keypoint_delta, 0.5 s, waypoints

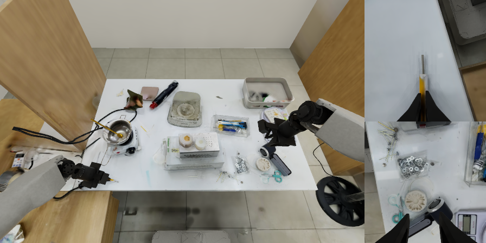R 349 653 319, -26 97 2, 9 0 100, 34. L -340 841 218, 49 87 2, -25 16 -96, 5. Base. Head 0 58. Camera 856, 0 85 53, 100 0 0

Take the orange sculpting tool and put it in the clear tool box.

R500500500500500495501500504 L504483500505497507502499496
